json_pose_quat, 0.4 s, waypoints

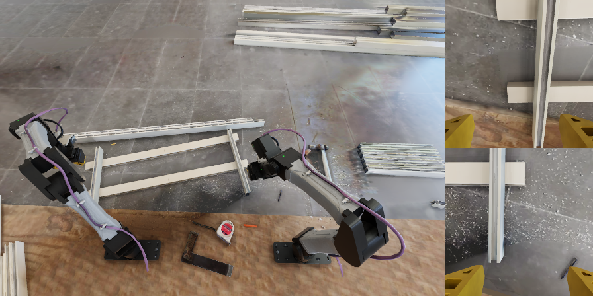R 266 -168 151, 40 11 -91, 25 -97 0, 59. L 293 591 141, 0 -1 -100, 23 -97 1, 62. Camera -156 -41 910, 57 3 -82, 2 -100 -2
{"right": {"position": [0.266, -0.168, 0.151], "rotation": [0.027, -0.969, -0.123, -0.212], "gripper": 0.059}, "left": {"position": [0.293, 0.591, 0.141], "rotation": [0.006, 0.993, 0.117, -0.003], "gripper": 0.062}}

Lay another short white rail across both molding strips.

{"done": true}
